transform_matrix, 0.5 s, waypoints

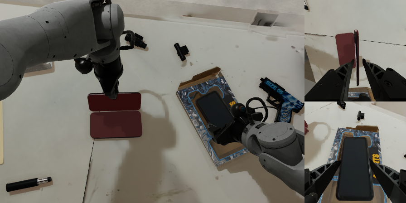R 379 -258 39, 57 25 -78, 46 -89 4, 79. L 439 56 82, -25 -7 -96, 97 0 -25, 28. Camera 85 -14 865, 39 -5 -92, -3 -100 4
right matrix: 0.687 0.457 0.566 0.379 0.382 -0.889 0.253 -0.258 0.619 0.042 -0.785 0.039; gripper: 0.079
left matrix: -0.020 0.967 -0.254 0.439 0.998 0.002 -0.070 0.056 -0.068 -0.255 -0.965 0.082; gripper: 0.028

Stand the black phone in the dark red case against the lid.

right matrix: 0.643 0.504 0.576 0.379 0.436 -0.860 0.265 -0.242 0.629 0.081 -0.773 0.116; gripper: 0.039
left matrix: -0.017 0.967 -0.256 0.443 0.998 0.000 -0.066 0.109 -0.064 -0.256 -0.964 0.132; gripper: 0.049
